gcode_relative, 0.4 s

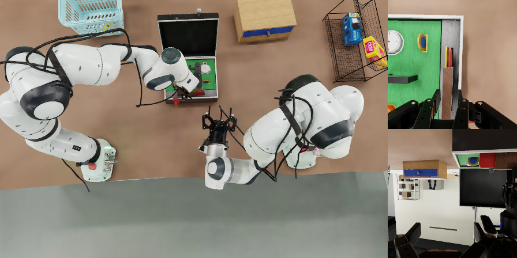R 135 -111 229, 99 -16 0, 16 99 -3, 89. L 262 38 123, -1 -12 -99, -100 -1 1, 34. Camera -156 16 1217, 20 0 -98, -6 -100 -1

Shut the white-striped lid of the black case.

T1 G91 G1 X-12.1 Y-44.9 Z-0.5 A0.1 B-0.2 C0.1 S89.0
T2 G91 G1 X14.2 Y-6.4 Z30.9 A-2.3 B-1.9 C12.8 S40.2
